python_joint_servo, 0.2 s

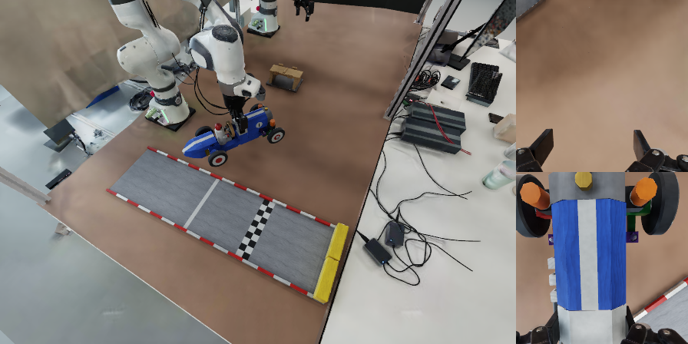R joints -19 -10 9 -142 4 132 -69, 452 -598 215, 1 2 -100, 84 -55 0, 65. L joints 10 -33 -42 -154 -27 127 109, 323 335 222, 0 0 -100, -87 49 0, 87. Camera 846 -1128 869, -28 48 -83, 87 49 -2
right.servo_j([-0.333, -0.174, 0.156, -2.471, 0.070, 2.304, -1.205])
right.gripper.move(0.065)
left.servo_j([0.169, -0.569, -0.735, -2.696, -0.464, 2.209, 1.899])
left.gripper.move(0.087)

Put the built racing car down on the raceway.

right.servo_j([-0.384, -0.104, 0.128, -2.406, 0.027, 2.303, -1.106])
right.gripper.move(0.025)
left.gripper.move(0.088)
